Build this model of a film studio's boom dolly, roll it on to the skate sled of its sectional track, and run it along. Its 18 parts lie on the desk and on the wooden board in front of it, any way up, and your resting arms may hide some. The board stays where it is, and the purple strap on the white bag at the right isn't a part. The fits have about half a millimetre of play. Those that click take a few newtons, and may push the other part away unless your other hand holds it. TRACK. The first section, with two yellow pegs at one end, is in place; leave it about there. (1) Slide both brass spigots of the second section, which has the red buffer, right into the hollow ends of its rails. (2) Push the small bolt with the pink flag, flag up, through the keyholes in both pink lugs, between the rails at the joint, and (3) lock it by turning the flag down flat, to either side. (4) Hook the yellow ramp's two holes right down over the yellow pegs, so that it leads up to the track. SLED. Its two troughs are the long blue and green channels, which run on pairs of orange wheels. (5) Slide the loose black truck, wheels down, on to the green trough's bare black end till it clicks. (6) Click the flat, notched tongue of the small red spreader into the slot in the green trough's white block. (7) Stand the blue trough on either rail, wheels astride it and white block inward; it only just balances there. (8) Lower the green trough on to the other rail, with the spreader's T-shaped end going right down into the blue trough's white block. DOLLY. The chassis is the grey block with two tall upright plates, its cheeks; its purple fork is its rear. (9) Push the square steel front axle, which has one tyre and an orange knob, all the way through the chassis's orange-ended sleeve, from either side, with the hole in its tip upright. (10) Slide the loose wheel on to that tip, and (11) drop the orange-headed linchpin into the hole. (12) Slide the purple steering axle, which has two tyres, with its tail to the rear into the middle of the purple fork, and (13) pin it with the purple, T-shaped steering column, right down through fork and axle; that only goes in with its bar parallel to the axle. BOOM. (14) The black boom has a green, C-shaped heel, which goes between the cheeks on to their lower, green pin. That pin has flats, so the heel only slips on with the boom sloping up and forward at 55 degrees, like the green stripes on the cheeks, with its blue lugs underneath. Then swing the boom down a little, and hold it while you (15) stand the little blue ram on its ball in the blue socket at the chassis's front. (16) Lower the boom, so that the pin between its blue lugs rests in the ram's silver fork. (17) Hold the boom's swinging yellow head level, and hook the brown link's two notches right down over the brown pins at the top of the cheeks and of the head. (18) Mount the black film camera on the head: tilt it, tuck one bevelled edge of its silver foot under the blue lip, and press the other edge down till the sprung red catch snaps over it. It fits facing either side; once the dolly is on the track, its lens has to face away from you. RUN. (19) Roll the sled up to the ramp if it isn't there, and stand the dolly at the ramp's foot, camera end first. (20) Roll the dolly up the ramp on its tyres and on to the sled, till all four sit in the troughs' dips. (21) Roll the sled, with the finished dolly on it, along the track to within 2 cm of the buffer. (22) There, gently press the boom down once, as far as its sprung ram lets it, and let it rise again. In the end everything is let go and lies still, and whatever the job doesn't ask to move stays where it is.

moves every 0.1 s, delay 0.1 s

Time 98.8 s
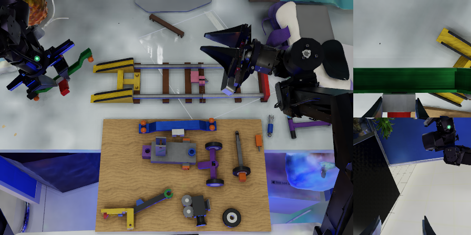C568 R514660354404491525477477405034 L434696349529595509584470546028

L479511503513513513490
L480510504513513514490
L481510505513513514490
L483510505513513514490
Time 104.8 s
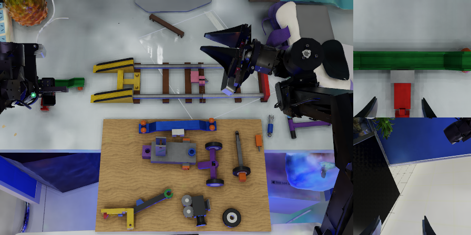C568 R514660354404491525477477405034 L421702346501591543600500500038

hold
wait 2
L507499499501503499500
L513499497501507499500
L524499493502513498500
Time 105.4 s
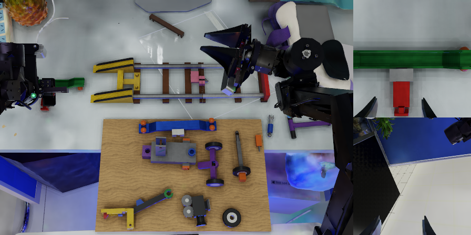C568 R514660354404491525477477405034 L422701346501590543600499498038

L532499491503518497500
L536497490504521496500
L535496491504521497500
L535496491504521497500
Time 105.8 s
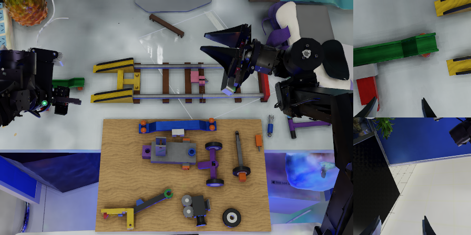C568 R514660354404491525477477405034 L433701342513589544597497478038

L535497490504521497500
L534498489504521497500
L533497489504522497500
L533497489504522497500
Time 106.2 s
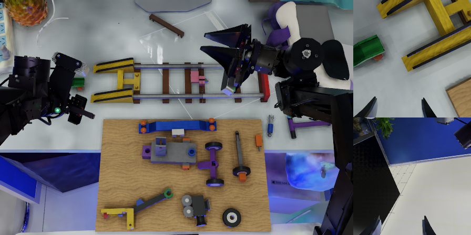C568 R514660354404491525477477405034 L445700339526587542589496454038

L534497488504522497500
L533498488503521497500
L533498489503521496500
L532499489503522496500
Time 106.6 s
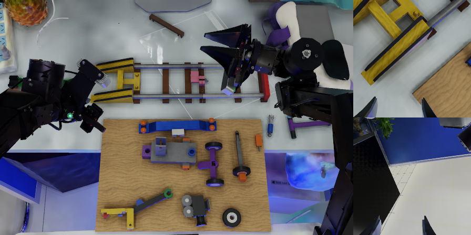C568 R514660354404491525477477405034 L457699335539584537574496433038

L533499490504522497500
L533499490504522497500
L532499490504522496500
L531501489503522496500
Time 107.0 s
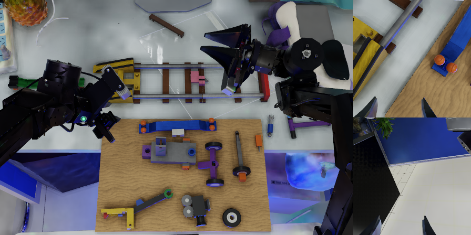C568 R514660354404491525477477405034 L468699332550582529554497416038

L531502489503522496500
L530503490503521497500
L527503490502519497500
L520502492501514497500
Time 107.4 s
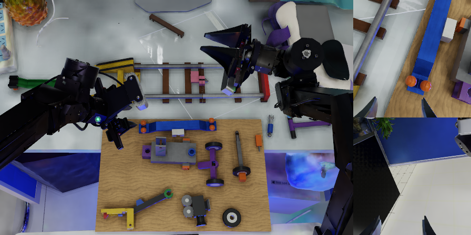C568 R514660354404491525477477405034 L478700329558580519532499405038

L516503493501513497500
L515503495501512498500
L514503495500511498500
L512503495500510498500
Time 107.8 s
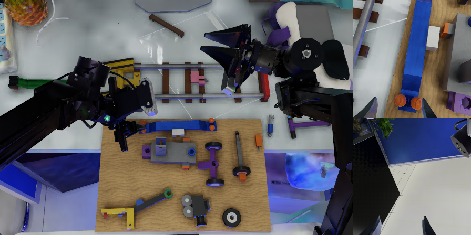C568 R514660354404491525477477405034 L484701328561579512518501402038

L510503494499508498500
L510503494499508498500
L510503495499508498500
L510503495499508498500
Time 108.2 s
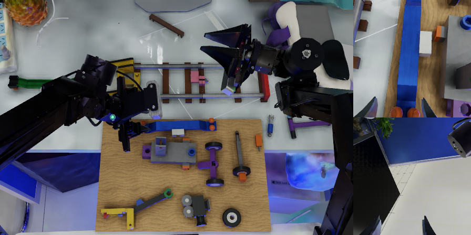C568 R514660354404491525477477405034 L487702327562578507510501400038

L508502495499506498500
L506501496499504498500
L504500497499502498500
L503500497499502498500
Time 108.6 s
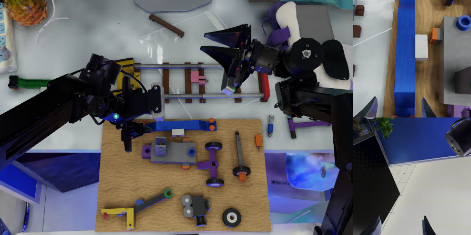C568 R514660354404491525477477405034 L488703327562578504505502400038

L503500497499502498500
L503500497499502498500
L502500498
hold
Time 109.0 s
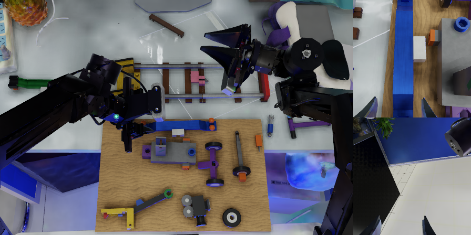C568 R514660354404491525477477405034 L489703327563578503504501400038

hold
hold
hold
L504504499
L507508499499500499500
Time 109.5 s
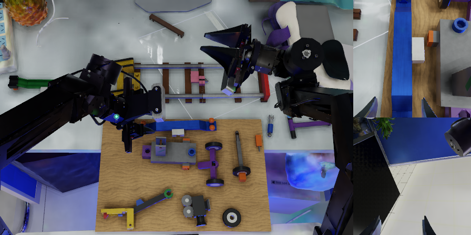C568 R514660354404491525477477405034 L489703326564577503503501400038

L505506499
L504506500
L504505500
L505507499
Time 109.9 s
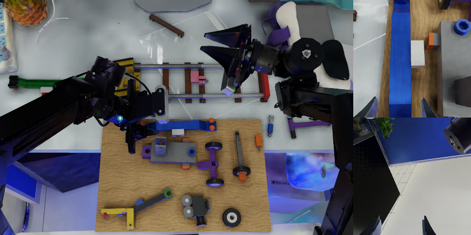C568 R514660354404491525477477405034 L491705326564577502502500400038

L505507500
L504505500
L503505501
L502506501
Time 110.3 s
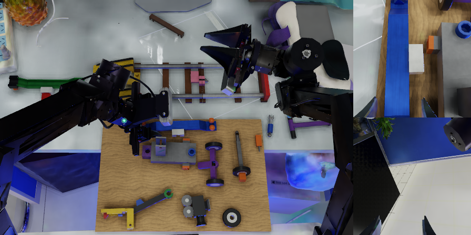C568 R514660354404491525477477405034 L493707326565576501502500400038

L501505501500499501461
L500503501500499502461
L499501501500498502476
L499501501500498501479
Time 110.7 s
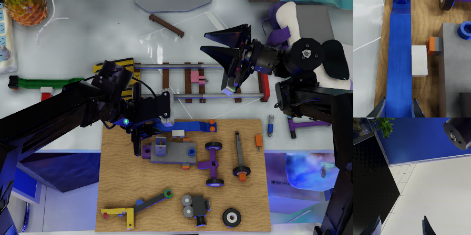C568 R514660354404491525477477405034 L494708326565576501502500400022

L498502501500499501479
L498502501500499501479
L498501501
L498501501
L498501501
L498501501
L498501501
L499501501
L499501501
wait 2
L499498501
L499495500
L499485500
